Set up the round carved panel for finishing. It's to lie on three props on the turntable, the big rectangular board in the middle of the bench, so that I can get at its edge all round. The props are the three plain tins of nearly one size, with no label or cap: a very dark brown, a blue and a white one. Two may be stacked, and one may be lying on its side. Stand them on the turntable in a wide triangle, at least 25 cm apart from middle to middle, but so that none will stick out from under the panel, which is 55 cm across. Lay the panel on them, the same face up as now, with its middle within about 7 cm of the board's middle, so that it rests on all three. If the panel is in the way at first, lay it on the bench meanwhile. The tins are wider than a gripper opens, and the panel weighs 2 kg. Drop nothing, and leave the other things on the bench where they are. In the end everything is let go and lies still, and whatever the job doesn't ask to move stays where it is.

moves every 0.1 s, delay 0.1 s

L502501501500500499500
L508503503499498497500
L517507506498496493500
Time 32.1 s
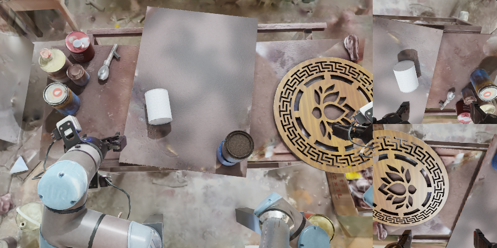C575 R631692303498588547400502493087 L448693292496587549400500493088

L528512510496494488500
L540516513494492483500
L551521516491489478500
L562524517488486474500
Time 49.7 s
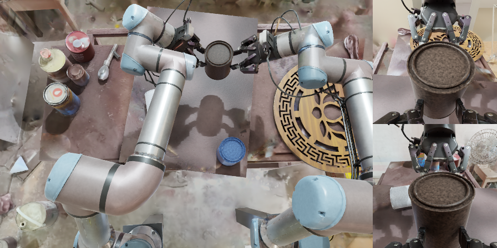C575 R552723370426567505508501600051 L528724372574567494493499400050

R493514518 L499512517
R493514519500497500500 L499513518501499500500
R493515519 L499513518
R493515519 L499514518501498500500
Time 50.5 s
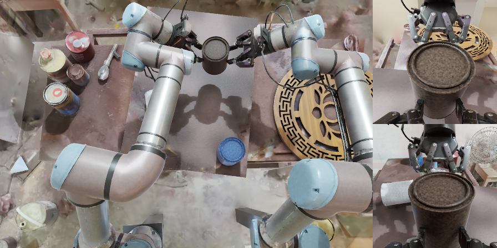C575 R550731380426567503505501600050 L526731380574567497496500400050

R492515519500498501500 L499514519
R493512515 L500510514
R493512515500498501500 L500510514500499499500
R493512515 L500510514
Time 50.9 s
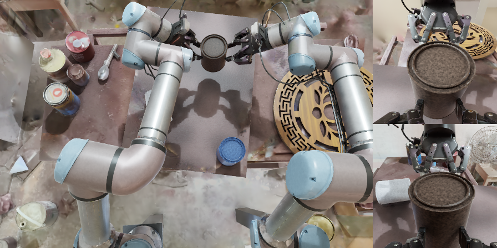C575 R549734384426567502504501600050 L525734384574567497497500400050

R493513517501497500500 L499511516500498500500
R492514518 L499512517
R492514519 L499513518
R492515519 L499513518501498500500
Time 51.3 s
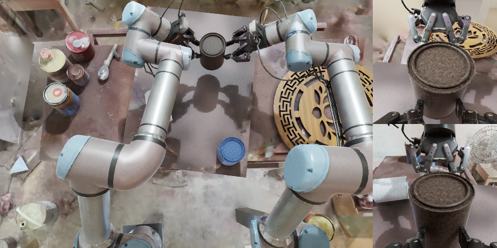C575 R548737388426567502502500600050 L524737388574567498498499400050

R493511514 L500510514
R493511514500498500500 L500510514
R493512515 L500510514
R493513516500497500500 L500512516500499499500
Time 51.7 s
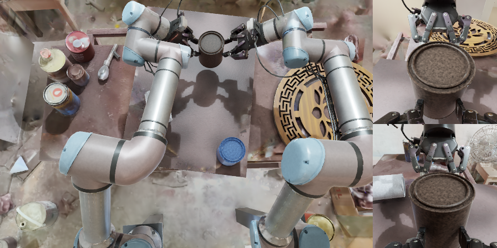C575 R548739391426567501502500600050 L524740391574567500500500400050

R492514518 L500513517
R492515518 L500513518500499499500
R492515519500497501500 L499513518
R493512514 L500509514
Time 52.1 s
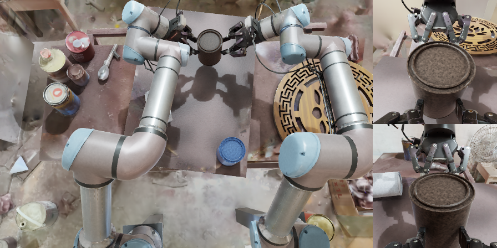C575 R547743396426567500500500600050 L523744396574567501501500400050

R493512514 L500510514500499500500
R493512515 L500510514
R492514516500498500500 L500511516500498500500
R492515517 L499513517
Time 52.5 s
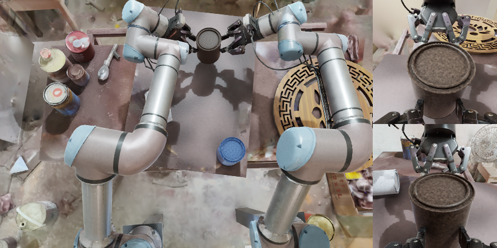C575 R546746399426567499499500600050 L522746399574567501502500400050

R492515518 L499513518
R492515519500497500500 L499514518500498500500
R493512514 L500510514
R493512514 L500510514
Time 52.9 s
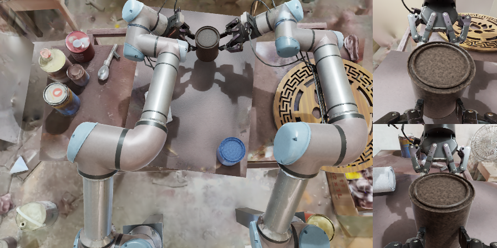C575 R545749404426567498497500600050 L521750403574567502504499400050

R493513514 L500511514
R492514516 L500512515501499499500
R492515517500498500500 L500513516
R492516518 L499514517500498499500
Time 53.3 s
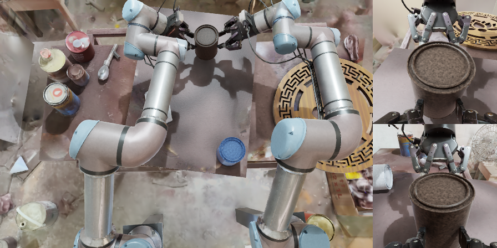C575 R544752408426567497496500600050 L520753407574567503505500400050

R492516518500497500500 L500514518
R492517516 L500515516
R493519514 L501516514
R493521510 L501519510
